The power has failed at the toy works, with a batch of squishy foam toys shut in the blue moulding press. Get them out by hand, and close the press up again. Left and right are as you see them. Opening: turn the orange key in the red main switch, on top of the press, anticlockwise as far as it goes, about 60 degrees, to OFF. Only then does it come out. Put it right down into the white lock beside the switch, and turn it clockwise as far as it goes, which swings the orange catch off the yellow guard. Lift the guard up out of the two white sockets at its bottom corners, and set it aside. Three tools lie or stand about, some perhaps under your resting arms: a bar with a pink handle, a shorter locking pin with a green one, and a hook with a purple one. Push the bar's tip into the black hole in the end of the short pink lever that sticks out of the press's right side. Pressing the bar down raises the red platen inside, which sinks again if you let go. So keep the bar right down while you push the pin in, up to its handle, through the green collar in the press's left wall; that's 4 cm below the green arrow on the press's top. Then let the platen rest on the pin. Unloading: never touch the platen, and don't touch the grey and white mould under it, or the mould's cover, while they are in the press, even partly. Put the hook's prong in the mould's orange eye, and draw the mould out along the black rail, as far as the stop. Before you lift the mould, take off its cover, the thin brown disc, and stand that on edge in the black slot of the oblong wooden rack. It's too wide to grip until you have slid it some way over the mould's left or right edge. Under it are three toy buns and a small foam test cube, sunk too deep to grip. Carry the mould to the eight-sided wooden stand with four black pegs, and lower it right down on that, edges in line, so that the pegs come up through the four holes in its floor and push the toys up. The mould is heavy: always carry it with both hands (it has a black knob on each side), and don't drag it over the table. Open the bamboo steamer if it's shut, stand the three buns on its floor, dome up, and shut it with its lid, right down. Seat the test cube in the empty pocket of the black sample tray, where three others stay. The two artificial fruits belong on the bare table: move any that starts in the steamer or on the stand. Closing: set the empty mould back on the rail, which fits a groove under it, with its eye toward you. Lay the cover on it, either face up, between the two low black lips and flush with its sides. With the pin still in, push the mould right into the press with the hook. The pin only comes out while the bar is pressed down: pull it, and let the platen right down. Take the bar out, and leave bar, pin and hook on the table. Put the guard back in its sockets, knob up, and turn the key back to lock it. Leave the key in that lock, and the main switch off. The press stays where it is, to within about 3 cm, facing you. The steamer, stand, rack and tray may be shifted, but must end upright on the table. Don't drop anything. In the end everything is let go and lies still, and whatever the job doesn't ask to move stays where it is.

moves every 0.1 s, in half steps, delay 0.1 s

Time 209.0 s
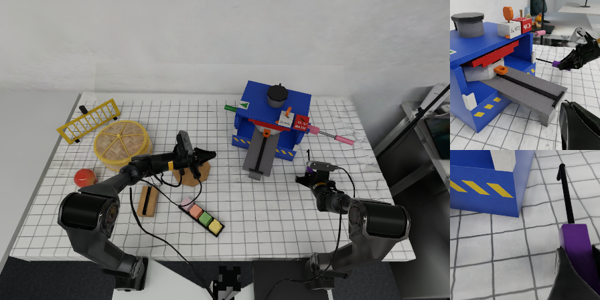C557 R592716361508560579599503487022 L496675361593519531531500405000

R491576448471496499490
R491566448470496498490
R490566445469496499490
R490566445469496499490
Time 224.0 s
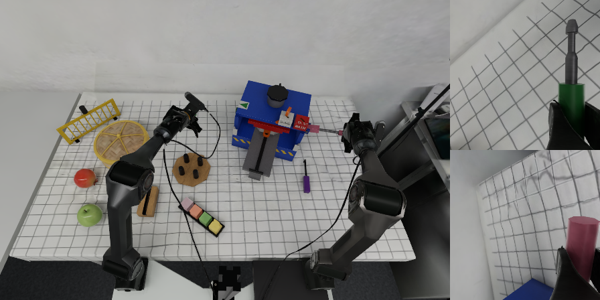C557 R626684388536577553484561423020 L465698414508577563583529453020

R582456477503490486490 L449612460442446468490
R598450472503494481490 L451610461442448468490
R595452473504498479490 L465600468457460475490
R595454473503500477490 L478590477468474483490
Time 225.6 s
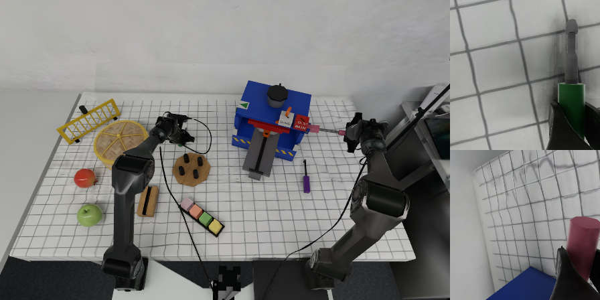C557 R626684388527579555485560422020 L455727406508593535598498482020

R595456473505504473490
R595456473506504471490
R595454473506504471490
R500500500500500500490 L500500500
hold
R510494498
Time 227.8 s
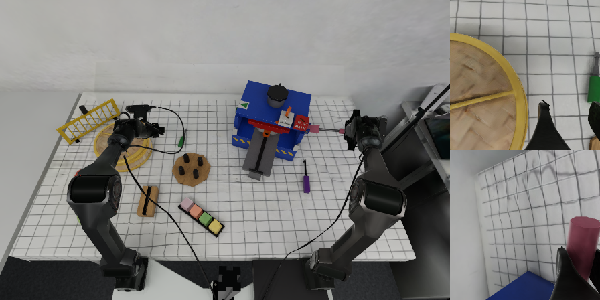C557 R625681389533578553491558419020 L423695398499576565599494509039

R508496497 L356466538555458504500
R506496497 L376472535547464504500
R506498497 L403478531539472507500
R506498497 L423488527531478505500
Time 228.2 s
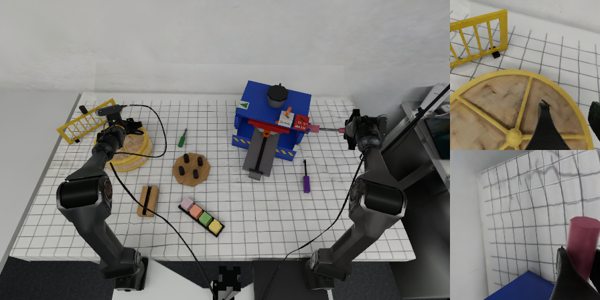C557 R626681389533578553492558419020 L401691403482555582595490528039

R506498497 L448498518519482507500
R505498496 L423498523522470514500
R505498496 L390496529529460522500
R505498496 L359492537537448533500
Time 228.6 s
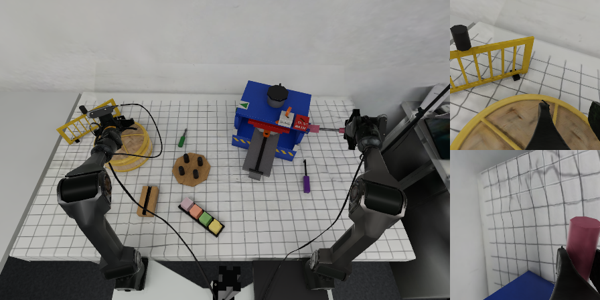C557 R626681389533578553492559419020 L387692407463540584590492543039

L344484540544442541500
L360478535540446539500
R496500500 L380478527538452536500
R496500500 L426480516524470524500
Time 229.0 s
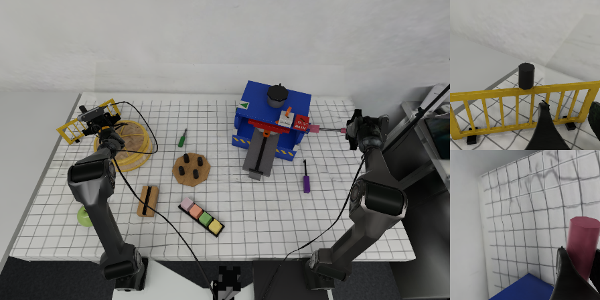C557 R627680389534578553492559419020 L366691413435513575575498566039

R496500500 L463484506514484512500
R496500500 L487486502506496505500
R496500500 L495488504
R496500500 L495490504
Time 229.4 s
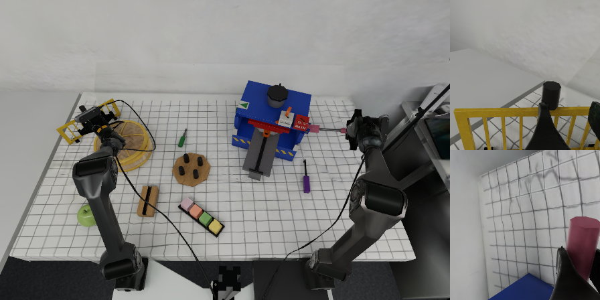C557 R627680389534578553492559419020 L364691413432509572572498569039

R497502501 L496490503
L496492503
L499496502
L501498503
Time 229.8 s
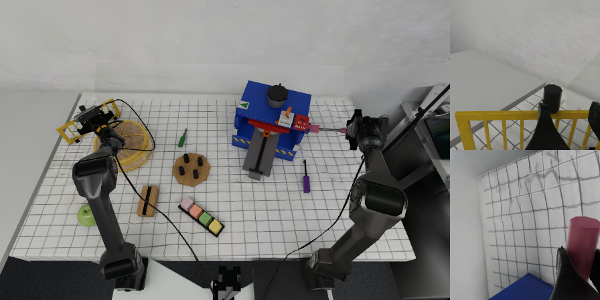C557 R627680389534578553492559419020 L363690413431507572572498569039

hold
hold
hold
hold
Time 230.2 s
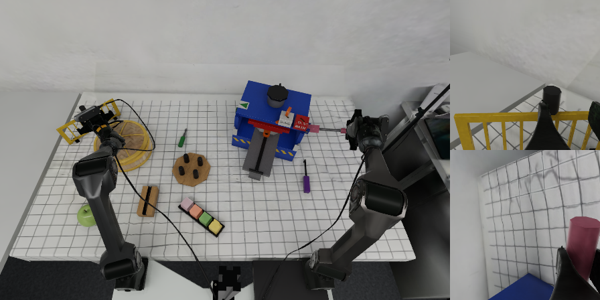C557 R627680388534578553492559419020 L363689413432507573573498569039

R509498496
R520494492
R530492491
R538490488
R540488489
R540486489
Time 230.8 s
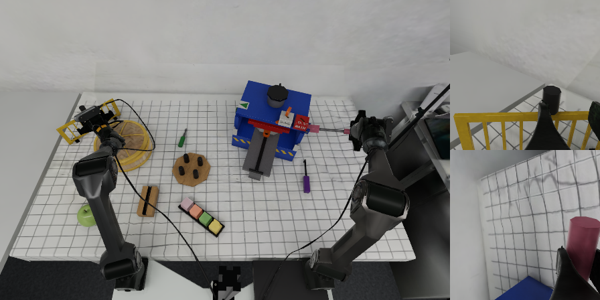C557 R631680387533578553491559420020 L363690413432507573573498569039

R538486488
R537486490
R535484493
R536480496
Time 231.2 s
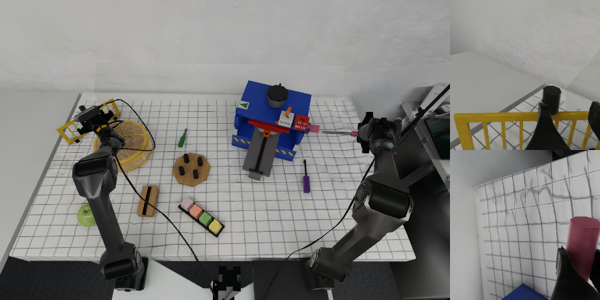C557 R638679384534579552494557418020 L363690413432507573573498569039

R524484501
R513488505
R505492507
R504494509
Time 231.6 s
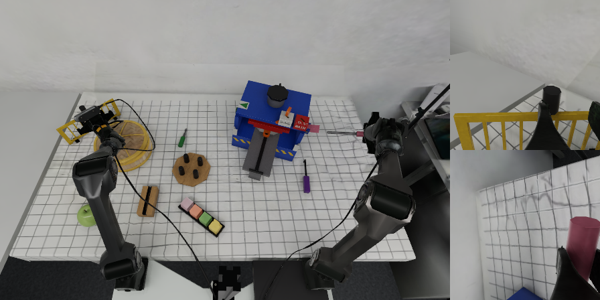C557 R639678383534578552494557418020 L363690413432507573573498569039

R504494509
R505494507
R503494506
R503496504
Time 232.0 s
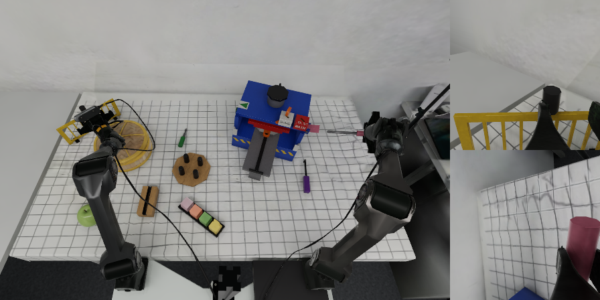C557 R640677384533578553493558419020 L363690413432507573573498569039

R501498503
hold
hold
R489532469483488502490 L482508518
R477564436469474504490 L463516537
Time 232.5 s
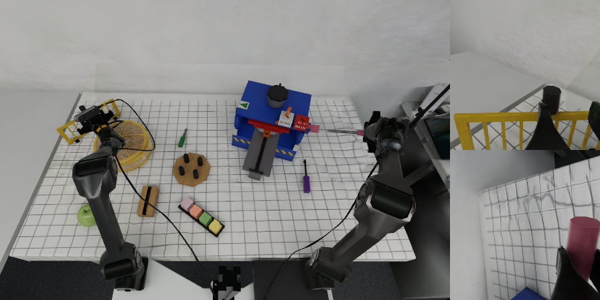C557 R640678384533579553493557418020 L363689414431506572572498569039

R462600399451458508490 L452526545
R454616377443448511490 L452534545
R449616369442444512490 L461534540
R447614368442442512490 L466530539
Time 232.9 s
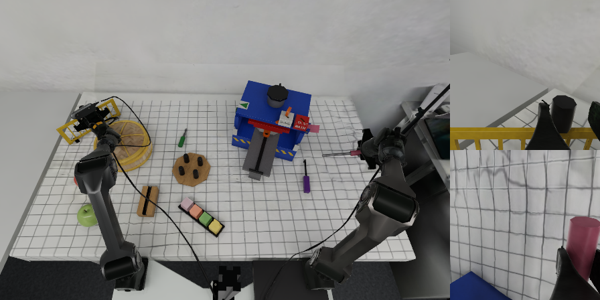C557 R634696366516593533513531406020 L354694421431505572572496569039

R448612371443444511490 L480520526
R449610372444444512490 L492512511
R463602402457458509490 L498506504
R479594428468470506490
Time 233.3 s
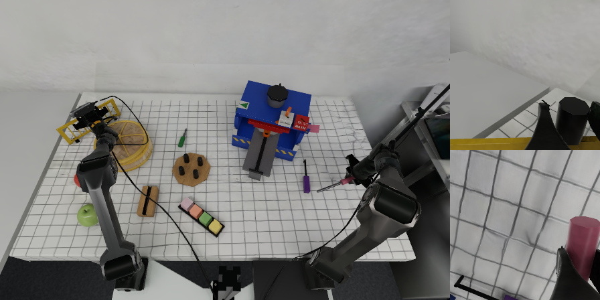C557 R626714347502600507540505409020 L352696424431506573573498569039

R490578459481484501490 L500504500
R497566480491490500490 L500506500
R501542489496494498490 L500506500
R500522491
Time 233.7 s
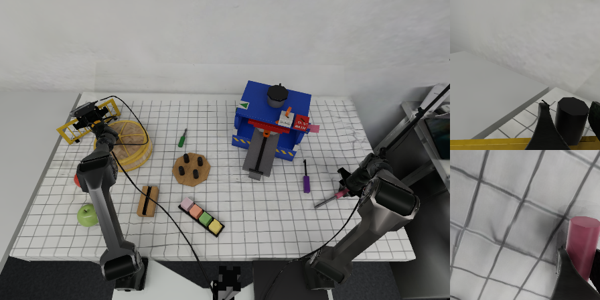C557 R626723344501600502544502410020 L352696425432506573573498568039

R498510490
R497508489
R497508489
R497508489
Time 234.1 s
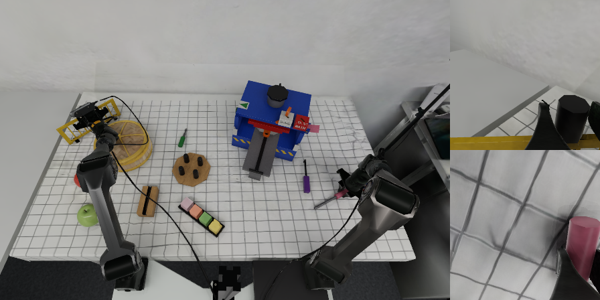C557 R626723344501600503544502410020 L352697425432507573573498569039

R497506492
R498504495
R499502497
hold
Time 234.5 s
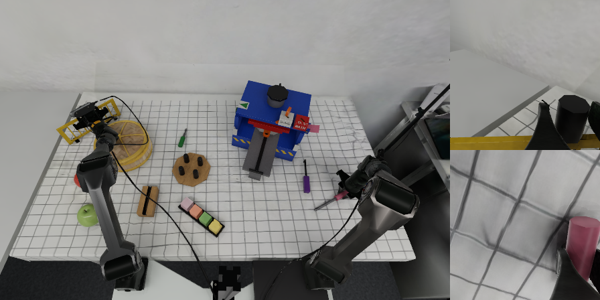C557 R626724343501600501545501411020 L352697424432507573573498569039

hold
hold
R500500500500500500525 L498496499500498500461
R500500500500500500525 L498492499502498501461
R500500500500500500520 L500494500502498501476
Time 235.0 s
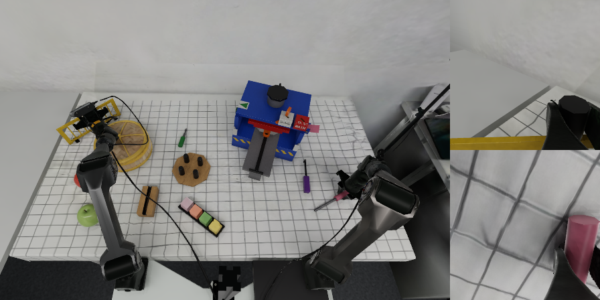C557 R626724343501600501545500411041 L352697424431507572572498569022

L500494500502500501479
R498460499 L505456498502500501479
R494422499503498499500 L508418497502500501479
R473386500518482487500 L543384491502506501490
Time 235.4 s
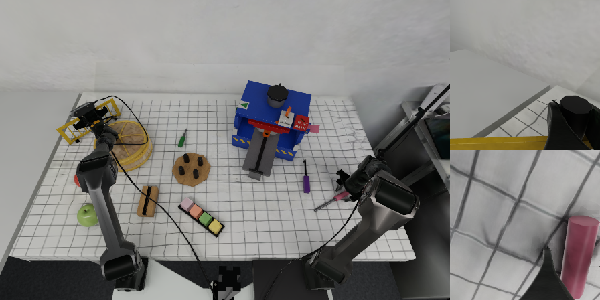C557 R625721343501600502546501411044 L352695424432509572573499569022

R454370501533466476500 L576352483504512502490
R437376499542454468500 L604342478505516503490
R431386498545448465500 L621348480504520505490
R429390501551448463500 L631364478503520504490
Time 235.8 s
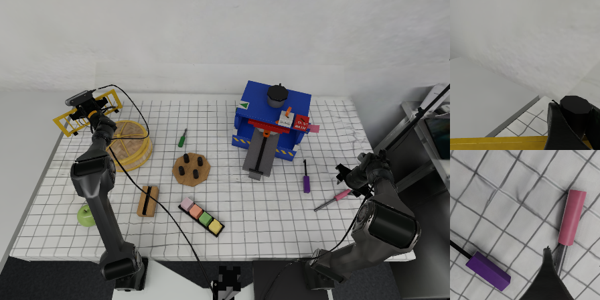C557 R616701342513596523565509425044 L365673422437509577577498564022

R431390502551446463500 L633376475504520502490
R431388502552448464500 L640394469504522502490
R431386502552448464500 L648408467502524501490
R429384501553448462500 L658428465502526501490
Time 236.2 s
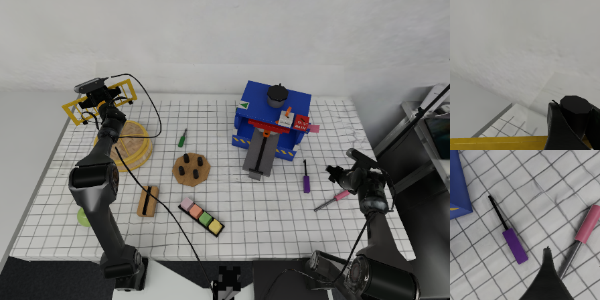C557 R604684341519582554587512452044 L387657418447508584584498554022

R428384501553448462500 L663444465502526501490
R436396501547454466500 L668462464502526501490
R445408501542460472500 L664470462504526502490
R468440501527474483500 L661480460504524502490
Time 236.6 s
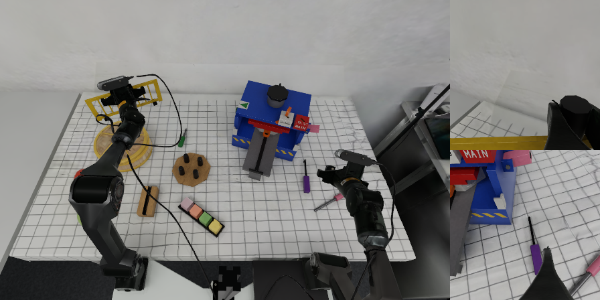C557 R593668341514562578598503480044 L415652414462510592592498539022

R484466501516488490500 L659486459506524501490
R491482500507496499500 L659490459506524501490
R496488500505500503500 L659492459506524501490
R497488501 L658490461507524499490
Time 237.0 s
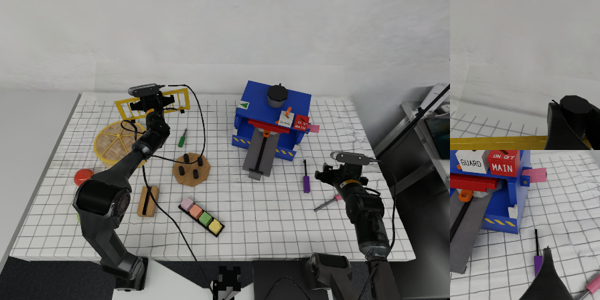C557 R592665341512558581599499486044 L447653409479510597598500521022

R497488501 L658490461505524498490
R497488501 L656492460505524498490
R499490502 L657498462505524498490
R499492502 L659498463504524500490
